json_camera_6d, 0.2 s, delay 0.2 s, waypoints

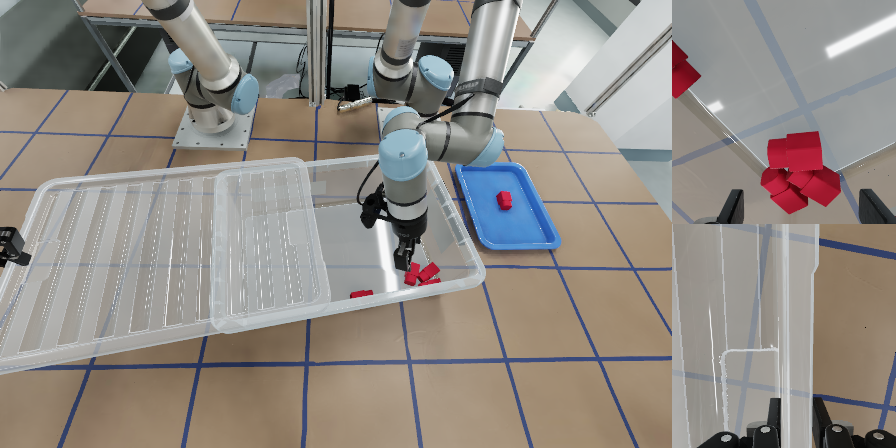R -601 66 497, -6 50 86, -98 14 -15, 24. L 185 77 654, 26 63 73, 43 -75 50, 79. Camera 707, 6 -49 -87
{"right": {"position": [-0.601, 0.066, 0.497], "rotation": [0.196, 0.855, -0.480, -0.979, 0.140, -0.150], "gripper": 0.024}, "left": {"position": [0.185, 0.077, 0.654], "rotation": [-0.868, -0.182, 0.463, 0.426, -0.753, 0.502], "gripper": 0.079}}

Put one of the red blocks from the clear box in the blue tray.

{"right": {"position": [-0.602, 0.067, 0.499], "rotation": [0.203, 0.856, -0.476, -0.977, 0.146, -0.154], "gripper": 0.000}, "left": {"position": [0.186, 0.095, 0.683], "rotation": [-0.851, -0.177, 0.494, 0.442, -0.748, 0.494], "gripper": 0.080}}
